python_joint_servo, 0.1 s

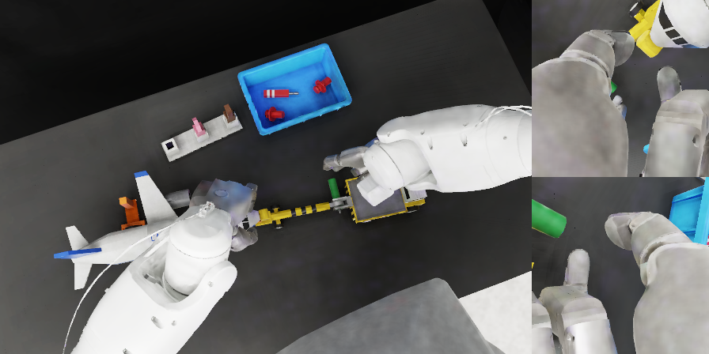R joints 107 -33 -56 94 38 -31 -20, 414 -134 52, 12 76 -64, 11 63 77, 24, tips -42 -82 195, -37 -112 194, -19 -80 96, 0 -82 92, 20 -87 81. L joints 53 -45 24 113 -101 42 -32, 363 51 142, -22 -10 -97, 96 -22 -19, 28, tips -43 82 196, -41 117 196, -17 78 100, 1 80 93, 21 83 84. Camera 256 60 998, 19 -7 -98, -35 -94 0
right.servo_j([1.864, -0.574, -0.984, 1.645, 0.657, -0.545, -0.343])
right.gripper.move(0.024)
right.move_thumb(-0.042, -0.082, 0.195)
right.move_index(-0.037, -0.112, 0.194)
right.move_middle(-0.019, -0.080, 0.096)
right.move_ring(0.000, -0.082, 0.092)
right.move_little(0.020, -0.087, 0.081)
left.servo_j([0.928, -0.786, 0.416, 1.969, -1.768, 0.736, -0.559])
left.gripper.move(0.028)
left.move_thumb(-0.043, 0.082, 0.196)
left.move_index(-0.041, 0.117, 0.196)
left.move_middle(-0.017, 0.078, 0.100)
left.move_ring(0.001, 0.080, 0.093)
left.move_little(0.021, 0.083, 0.084)

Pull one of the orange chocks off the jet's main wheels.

right.gripper.move(0.026)
right.move_thumb(-0.041, -0.083, 0.194)
right.move_index(-0.037, -0.111, 0.193)
right.move_little(0.020, -0.088, 0.081)
left.servo_j([0.921, -0.830, 0.425, 1.992, -1.767, 0.726, -0.539])
left.gripper.move(0.030)
left.move_thumb(-0.043, 0.083, 0.195)
left.move_index(-0.040, 0.116, 0.196)
